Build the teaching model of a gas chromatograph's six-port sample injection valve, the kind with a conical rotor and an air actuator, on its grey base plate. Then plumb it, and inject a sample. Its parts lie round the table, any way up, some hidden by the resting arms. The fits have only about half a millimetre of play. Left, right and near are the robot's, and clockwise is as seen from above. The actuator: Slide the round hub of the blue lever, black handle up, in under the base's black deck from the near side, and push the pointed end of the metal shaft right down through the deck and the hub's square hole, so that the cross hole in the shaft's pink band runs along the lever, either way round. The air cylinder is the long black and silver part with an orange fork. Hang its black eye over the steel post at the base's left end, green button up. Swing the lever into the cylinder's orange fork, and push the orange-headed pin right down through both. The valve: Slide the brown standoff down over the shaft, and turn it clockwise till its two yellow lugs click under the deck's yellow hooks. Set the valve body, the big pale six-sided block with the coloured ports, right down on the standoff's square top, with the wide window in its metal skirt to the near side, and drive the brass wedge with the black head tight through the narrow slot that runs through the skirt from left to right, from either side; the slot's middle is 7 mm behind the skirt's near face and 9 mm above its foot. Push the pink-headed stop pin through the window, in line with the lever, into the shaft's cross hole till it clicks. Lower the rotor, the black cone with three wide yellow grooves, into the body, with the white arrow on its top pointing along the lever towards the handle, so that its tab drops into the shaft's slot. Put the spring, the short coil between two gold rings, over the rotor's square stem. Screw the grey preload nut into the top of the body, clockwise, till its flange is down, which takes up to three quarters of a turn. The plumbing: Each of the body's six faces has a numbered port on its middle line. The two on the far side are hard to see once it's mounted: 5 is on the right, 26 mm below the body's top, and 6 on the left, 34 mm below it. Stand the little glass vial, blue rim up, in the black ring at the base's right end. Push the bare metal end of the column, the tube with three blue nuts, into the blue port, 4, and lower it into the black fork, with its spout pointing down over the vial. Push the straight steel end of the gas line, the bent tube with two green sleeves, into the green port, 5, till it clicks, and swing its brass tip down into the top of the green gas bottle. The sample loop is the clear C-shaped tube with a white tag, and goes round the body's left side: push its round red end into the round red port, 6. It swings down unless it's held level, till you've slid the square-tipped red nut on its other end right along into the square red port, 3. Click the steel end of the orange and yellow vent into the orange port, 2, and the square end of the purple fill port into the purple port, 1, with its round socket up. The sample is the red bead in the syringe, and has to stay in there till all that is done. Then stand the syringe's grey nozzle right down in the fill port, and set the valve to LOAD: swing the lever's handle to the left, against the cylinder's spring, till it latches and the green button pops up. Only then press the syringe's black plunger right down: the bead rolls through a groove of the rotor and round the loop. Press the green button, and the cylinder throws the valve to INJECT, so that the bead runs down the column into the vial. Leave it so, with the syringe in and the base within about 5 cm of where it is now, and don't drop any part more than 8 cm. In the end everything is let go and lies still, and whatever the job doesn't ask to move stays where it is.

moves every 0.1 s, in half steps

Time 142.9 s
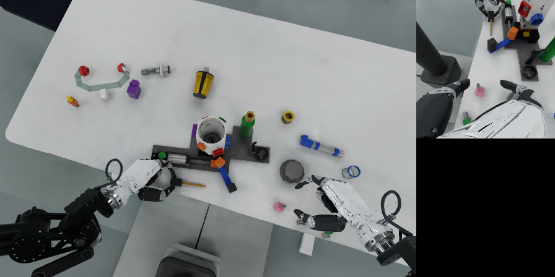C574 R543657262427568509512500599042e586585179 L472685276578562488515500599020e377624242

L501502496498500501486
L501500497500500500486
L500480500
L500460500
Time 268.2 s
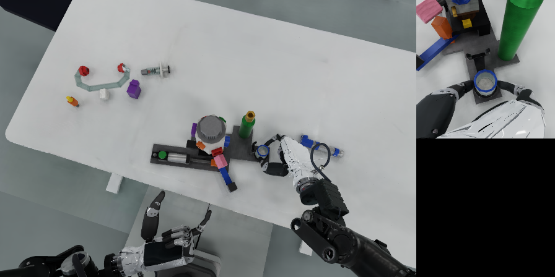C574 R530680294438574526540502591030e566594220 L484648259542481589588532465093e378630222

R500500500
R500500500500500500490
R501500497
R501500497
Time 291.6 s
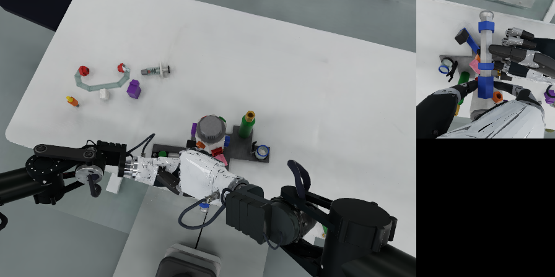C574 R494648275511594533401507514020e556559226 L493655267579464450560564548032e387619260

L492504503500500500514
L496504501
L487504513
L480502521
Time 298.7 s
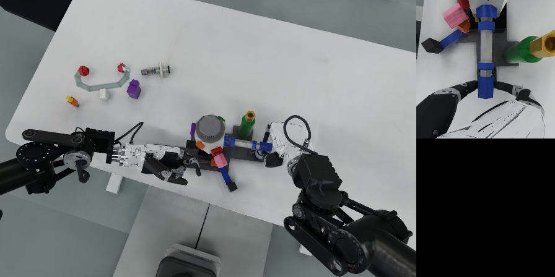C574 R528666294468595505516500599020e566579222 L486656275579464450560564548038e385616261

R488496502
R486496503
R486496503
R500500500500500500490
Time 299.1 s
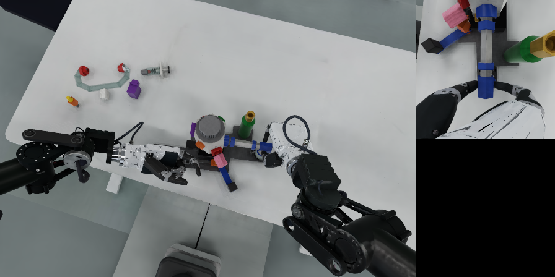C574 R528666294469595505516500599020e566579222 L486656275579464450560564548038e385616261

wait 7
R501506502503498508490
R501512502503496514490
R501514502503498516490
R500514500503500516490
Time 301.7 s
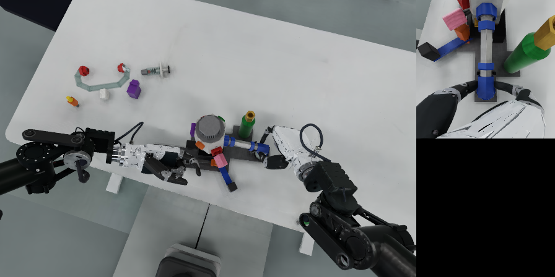C574 R527671294448585509515498599020e570588218 L486656275579464450560564548039e385616261

R497502499499500503512
R497502499500500500507
hold
hold
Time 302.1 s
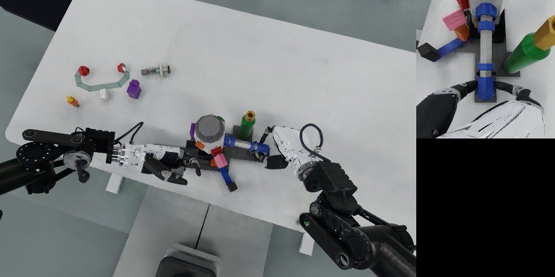C574 R527671294447584509515498599021e570588218 L486656275579464450560564548039e385616261

hold
R502498499498500501526
R504494499498500501526
R507494502502502499515
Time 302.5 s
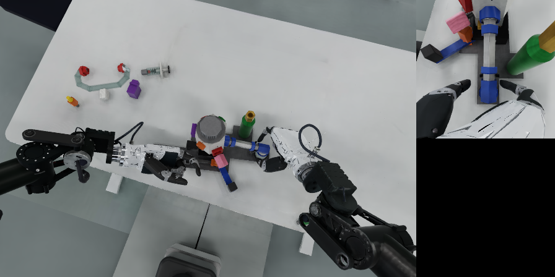C574 R526671293447584508514500599041e570588218 L486656275579464450560564548039e385616261

R508494506502502499505
R518478503
R526462502
R534450506
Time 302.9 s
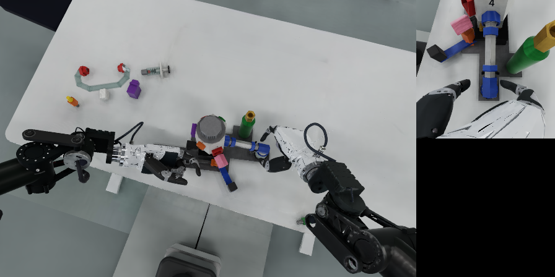C574 R528667293446584507514500599042e571585217 L486656275579464450560564548039e385616261

R535448505
R525464506
R515482508
R508494504
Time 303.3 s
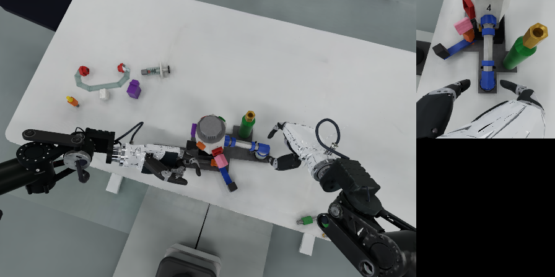C574 R531662293446584508514500599042e573581215 L486656275579464450560564548039e385616261

R508496504
R506498504
R503498503
hold
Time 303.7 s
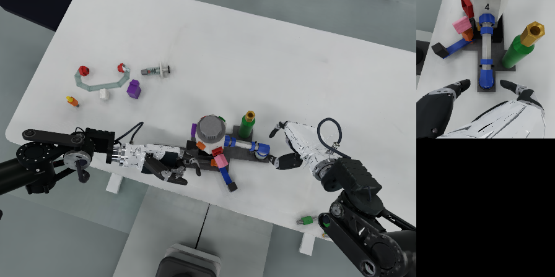C574 R531662293447584508514499599042e573581214 L486656275579464450560564548039e385616261

hold
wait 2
R511494484503508503500
R522490470504518507500
R539490445504528513500
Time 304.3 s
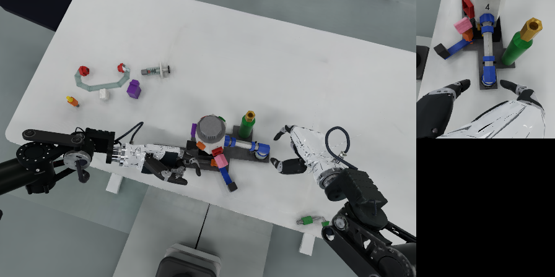C574 R533660291446583514520497598042e576580211 L486656275579464450560564548039e385616261

R548488429508536516500
R565488409509546522490
R572490394511552526490
R578502386509556527493
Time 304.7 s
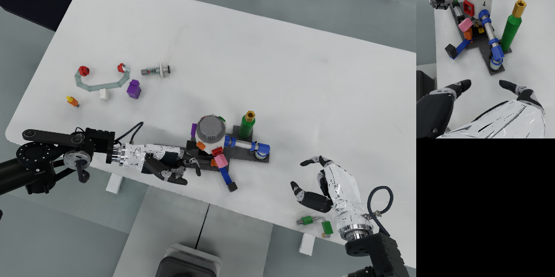C574 R546655273442569543554494584038e584581191 L486656275579464450560564548039e385616261

R577512384507556527500
R570534388506554525500
R579562375504558526500e460602305
R580586368503558527500e434606309
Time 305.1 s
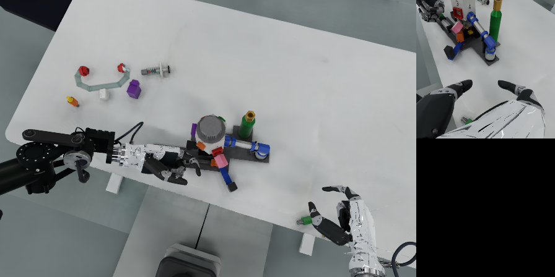C574 R554655262445556562573497568036e584592168 L486656275579464450560564548039e385616261

R584602365502558525500e419598325
R583608369501556523500e415584351
R573608377498550520500e416568380
R542590404494534515500e431546420
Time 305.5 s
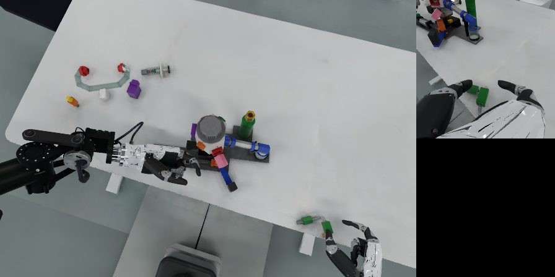C574 R566667247458547577588502547036e574605148 L486656275579464450560564548039e385616261

R511558446496518512500
R502522480500508506500
R499510492
R499504498
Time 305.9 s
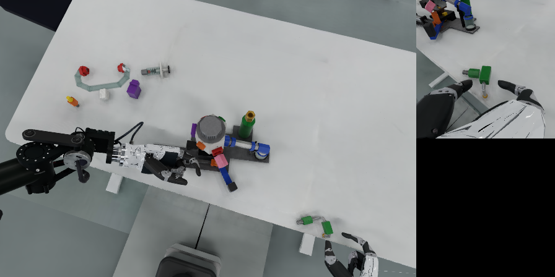C574 R568674240462547580592508539036e568609144 L486656275579464450560564548039e385616261

R499502498
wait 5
R492510513
R486518528
R485516532
R487512532e473538507
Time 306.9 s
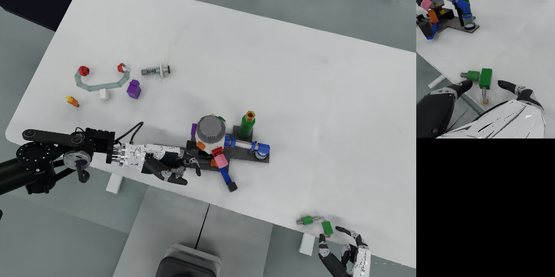C574 R566677244462547580592508539036e567613146 L486656275579464450560564548039e385616261

R492508520e476528497
R495506504
R498506501500498500486
R497506503500498500486
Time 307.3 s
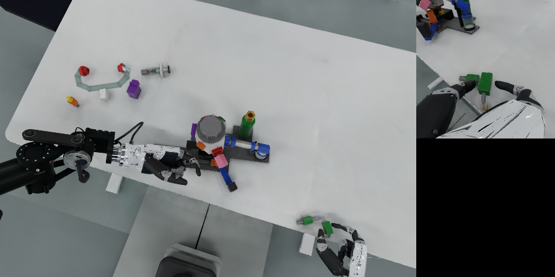C574 R565678246462547580592508540023e564616146 L486656275579464450560564548039e385616261

R499504503500500500478
R499500503500500500483e487508494
R499500503500500500489e487508494
R497504499498500501489
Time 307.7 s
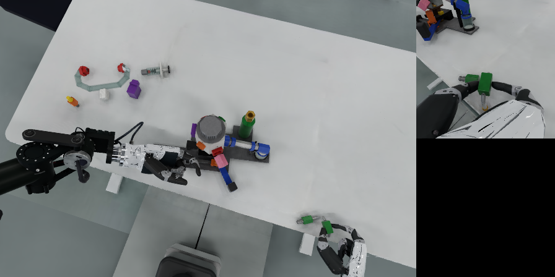C574 R565678247462547580592508539016e563617145 L486656275579464450560564548039e385616261

R497502499498500501489
R500480500
R500462500
R504454501
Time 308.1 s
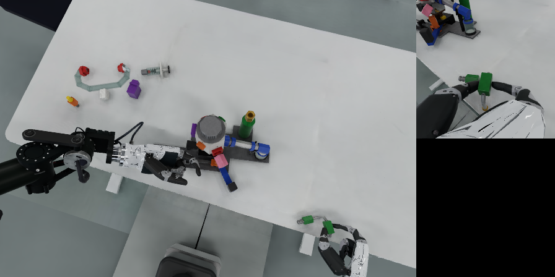C574 R564674247461547580592509539016e564615145 L486656275579464450560564548039e385616261

R504460499e488492477
R504476499e480502479
R498498494
hold
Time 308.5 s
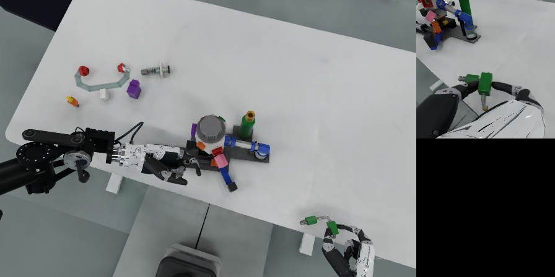C574 R564670247462547579592508539016e563614142 L486656275579464450560564548039e385616261

hold
hold
R493484517499494504490
R486470534497490511490
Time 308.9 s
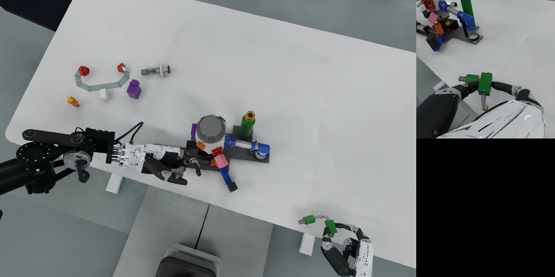C574 R563669248458547578590512541016e564614144 L486656275579464450560564548039e385616261

R482442561497484518490
R477426577496480525490e535496547
R475410595496476527490e544496570
R469406603497472528490
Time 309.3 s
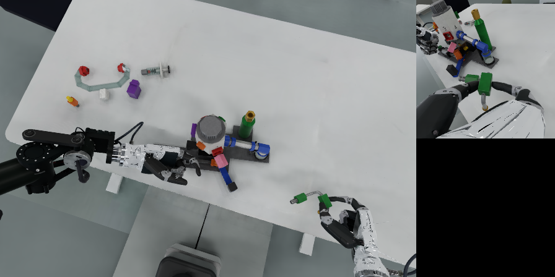C574 R556656263438540567578533553016e572613155 L486656275579464450560564548039e385616261

R465406611494466521490
R462410614492464515490
R451414618491458509490e537458654
R443420620491454503490e531416669
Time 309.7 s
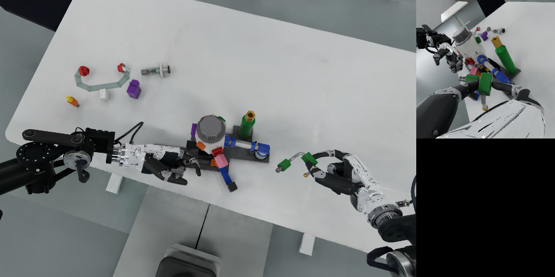C574 R546643283417536542555550567016e578608182 L486656275579464450560564548039e385616261

R445422626492456484490
R435428629495458472490
R418448620500464462490
R410466610506472454490
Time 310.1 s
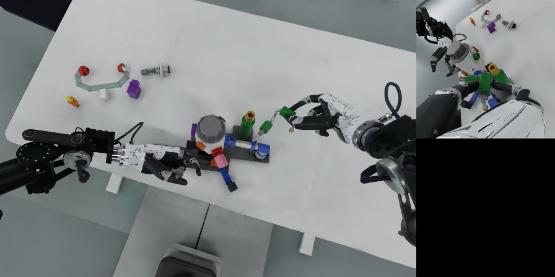C574 R534636306419556517547543577016e573590213 L486656275579464450560564548039e385616261

R409494583512480454490
R415508566517488456490
R428524545513494464490e435472553
R438522535513494468490e437470546
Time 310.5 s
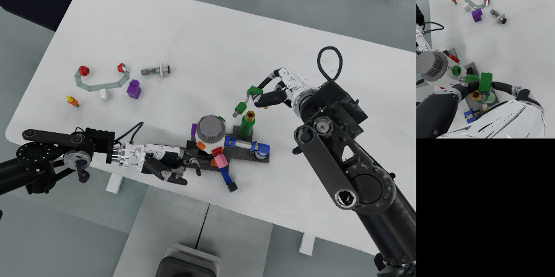C574 R520640318438576518551522583016e559584228 L486656275579464450560564548039e385616261

R456518514510496480490
R464522493504498492490
R484518489
R496508495e497492503
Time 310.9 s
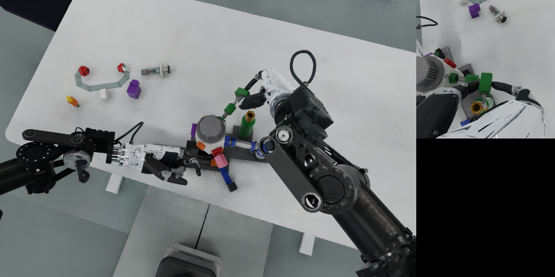C574 R514643318442579520551517584016e555583230 L486656275579464450560564548039e385616261

Re497488503
R501494504
R501496502
hold
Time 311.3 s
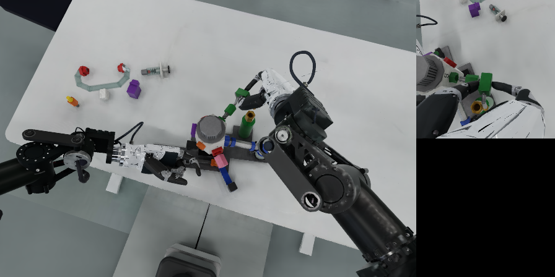C574 R514643318442579520551516584016e555582230 L486656275579464450560564548039e385616261

hold
hold
R497496499
R494494496501500497490
R496496495
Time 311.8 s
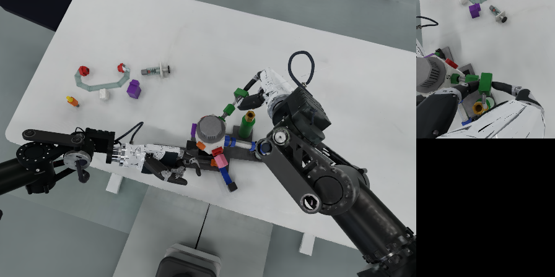C574 R513642318443579520551515584015e555581231 L486656275579464450560564548039e385616261

R496500495e497472503
R498502494e495466504
R497494497
R494496496
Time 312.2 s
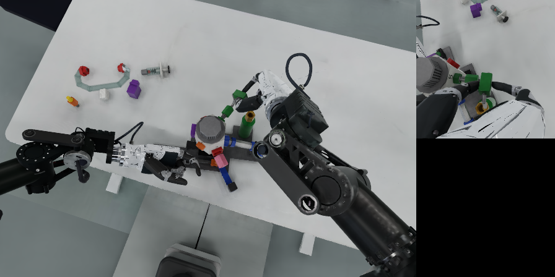C574 R513642317443580520551515584015e554577231 L486656275579464450560564548039e385616261

R496500493
R496502493e492472503
R498502494e489466504
R494496496
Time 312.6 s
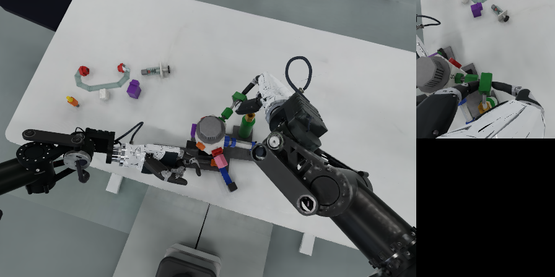C574 R512642316443580521552515584015e553573231 L486656275579464450560564548039e385616261

R492498494
R494500494
R496502493e490478501
R498500494e486474503
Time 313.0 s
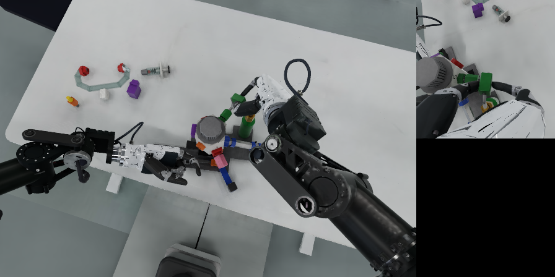C574 R512642315443579521552515584015e552571231 L486656275579464450560564548039e385616261

R492498494
R492500494
R492502494
R492502494e490486501
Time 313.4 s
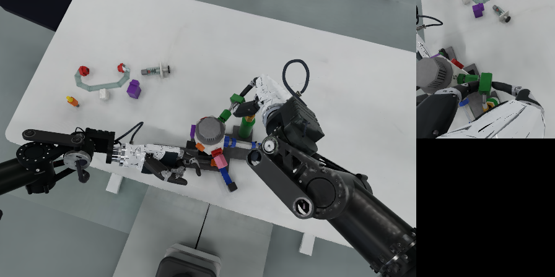C574 R511642314443580522552515584015e551569231 L486656275579464450560564548039e385616261

R494504494e490488501
R492502496
R492504496
R492504496
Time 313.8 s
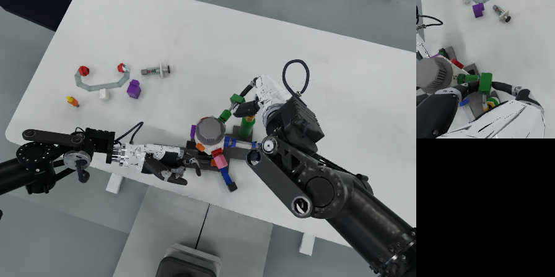C574 R511642314444580521552514584015e551568231 L486656275579464450560564548039e385616261

R492504496
R494504496
R494504496
R499504498504500507490
R506506498508502512490
R512508498508504512490
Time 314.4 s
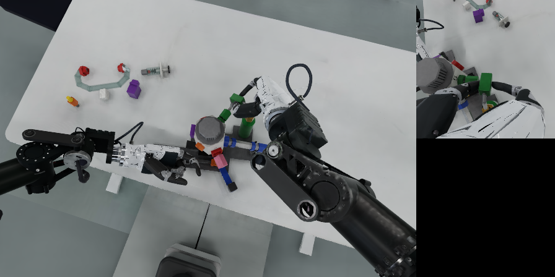C574 R511642314440576525552513585015e553569230 L486656275579464450560564548039e385616261

R513508496509502514490
R515506495512502517490
R516508492515502518490
R515508493515502518490
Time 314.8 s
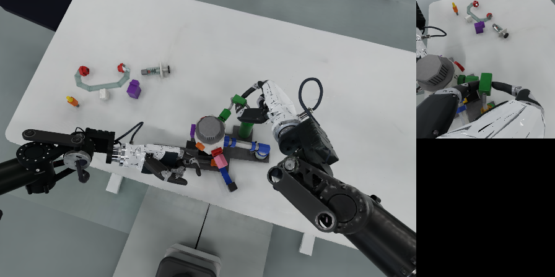C574 R512642314432567531550511586015e558573228 L486656275579464450560564548039e385616261

R516510492513502519490e526524483
R515510493513502519490
R515510493515502518490
R515512493515504518490
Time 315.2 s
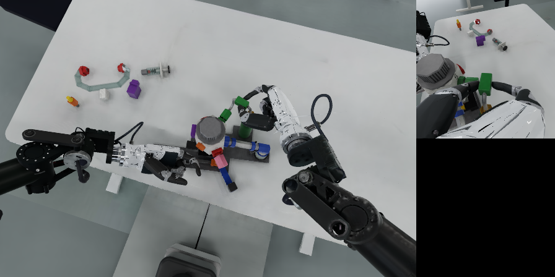C574 R514643313423551538549508587015e564579224 L486656275579464450560564548039e385616261

R513512494508502510490
R509510497
R508506497
R506506498
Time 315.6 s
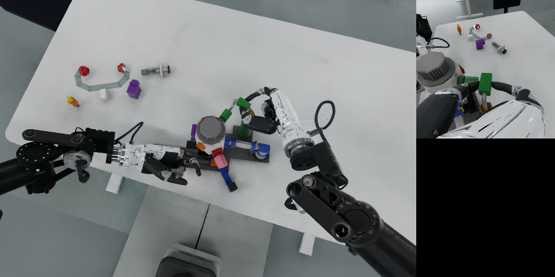C574 R515644312421547540549508587015e565582223 L486656275579464450560564548039e385616261

R506506498
R506506498
R506504498
R504504499
R504504499
R504504499
R504504499498502501514
R504504499498502501510
R504504499499502498507
hold
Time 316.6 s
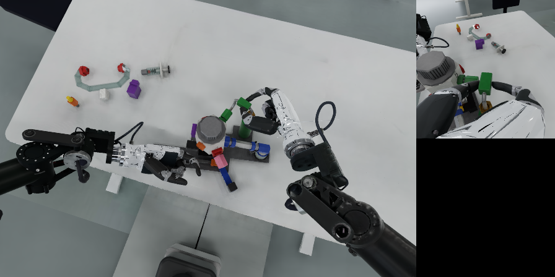C574 R515644312422547540549508587016e565582223 L486656275579464450560564548040e385616261

hold
hold
R504500499498500501526
R507498496498500501526
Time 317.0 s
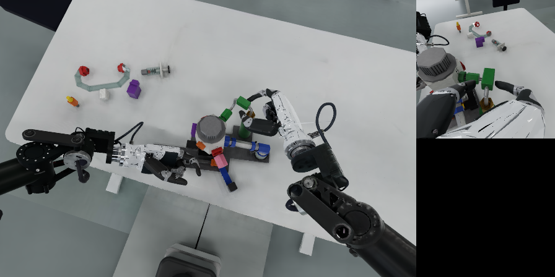C574 R516645311422548540549509586031e566582223 L486656275579464450560564548040e385616261

R504490501503500501514
R501490502503500501505
R508476497
R515460493
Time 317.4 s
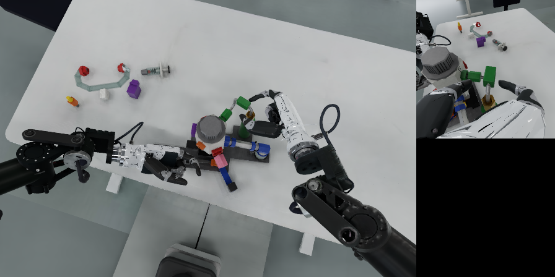C574 R517643310422548539549509587037e567580221 L486656275579464450560564548040e385616261

R523448492
R523446492
R515462499
R506478504
